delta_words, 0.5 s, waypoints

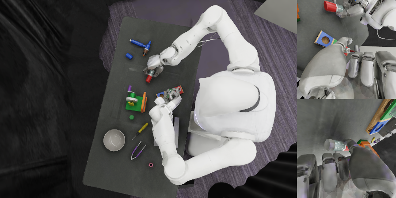R 15 1367 452, -14 94 -31, 91 0 -41, 26, tips -50 -72 198, -49 -107 196, -28 -72 101, -7 -73 95, 13 -82 86. L 137 1266 324, -11 33 94, 98 -11 15, 18, tips -45 76 193, -44 102 192, -26 75 101, -7 77 96, 12 80 85. Camera 1402, 0 98 21, 100 0 0

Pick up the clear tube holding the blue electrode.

R left 1 down 21 tipaway 0 close 14t500501500 L right 0 ccw 1 open 2t500501500i500499499m500500500
